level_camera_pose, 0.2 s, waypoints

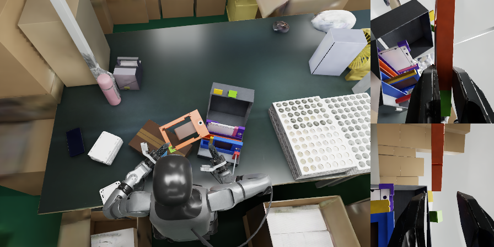R 91 943 396, -42 -32 85, -1 -93 -35, 29. L -99 945 402, 71 -25 66, 0 -94 -35, 14. Camera 1120, -2 88 47, 100 2 0
R523736349458468585499407465029 L475736351571475566500406465014

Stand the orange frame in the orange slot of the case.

R523736349457468585500406465030 L476736350572474565499407464000
